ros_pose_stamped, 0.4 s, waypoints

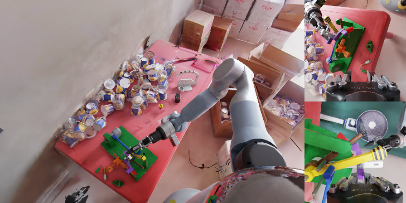R 397 -107 154, 36 93 7, -29 4 96, 16. L 411 102 199, 22 -60 -77, -27 72 -64, 38. Camera 149 61 906, 34 -50 -80, -82 -57 0
right_pose: {position: {x: 0.3972, y: -0.1068, z: 0.1543}, orientation: {x: 0.029, y: 0.681, z: 0.692, w: 0.238}}
right_gripper: {position: 0.0158}
left_pose: {position: {x: 0.4110, y: 0.1019, z: 0.1993}, orientation: {x: -0.164, y: 0.926, z: -0.335, w: 0.057}}
left_gripper: {position: 0.0375}

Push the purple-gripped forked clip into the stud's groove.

right_pose: {position: {x: 0.3969, y: -0.1068, z: 0.1542}, orientation: {x: 0.029, y: 0.681, z: 0.692, w: 0.238}}
right_gripper: {position: 0.0308}
left_pose: {position: {x: 0.4108, y: 0.1018, z: 0.1993}, orientation: {x: -0.165, y: 0.926, z: -0.334, w: 0.058}}
left_gripper: {position: 0.0380}
